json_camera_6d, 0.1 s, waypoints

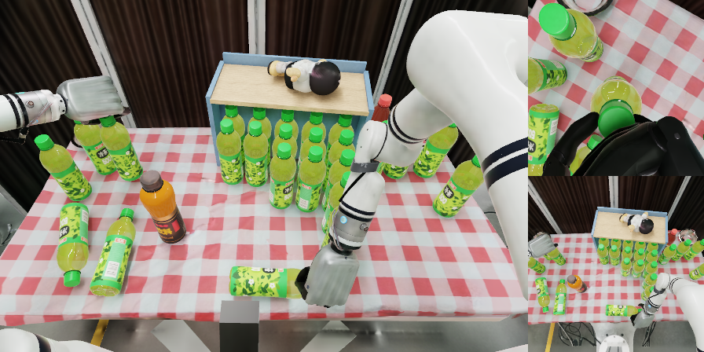R 110 199 646, 19 19 96, -7 98 -18, 45, tips -36 93 116, -53 129 134, -44 85 76, -55 85 59, -71 83 44. L -363 -132 728, -12 48 87, 87 -37 32, 30, tips 27 97 111, 49 122 134, 51 84 90, 60 82 69, 72 87 49. Camera 704, 0 -65 -76
{"right": {"position": [0.110, 0.199, 0.646], "rotation": [0.978, 0.036, -0.204, -0.073, 0.981, -0.178], "gripper": 0.045, "thumb": [-0.036, 0.093, 0.116], "index": [-0.053, 0.129, 0.134], "middle": [-0.044, 0.085, 0.076], "ring": [-0.055, 0.085, 0.059], "little": [-0.071, 0.083, 0.044]}, "left": {"position": [-0.363, -0.132, 0.728], "rotation": [-0.475, -0.794, 0.378, 0.872, -0.369, 0.322], "gripper": 0.030, "thumb": [0.027, 0.097, 0.111], "index": [0.049, 0.122, 0.134], "middle": [0.051, 0.084, 0.090], "ring": [0.060, 0.082, 0.069], "little": [0.072, 0.087, 0.049]}}

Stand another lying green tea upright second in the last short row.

{"right": {"position": [0.114, 0.201, 0.646], "rotation": [0.978, 0.033, -0.208, -0.071, 0.982, -0.175], "gripper": 0.052, "thumb": [-0.036, 0.094, 0.115], "index": [-0.053, 0.128, 0.134], "middle": [-0.044, 0.085, 0.076], "ring": [-0.055, 0.085, 0.059], "little": [-0.071, 0.083, 0.044]}, "left": {"position": [-0.363, -0.132, 0.728], "rotation": [-0.478, -0.792, 0.380, 0.872, -0.375, 0.314], "gripper": 0.000, "thumb": [0.028, 0.097, 0.111], "index": [0.049, 0.122, 0.134], "middle": [0.051, 0.084, 0.090], "ring": [0.060, 0.082, 0.069], "little": [0.072, 0.087, 0.049]}}
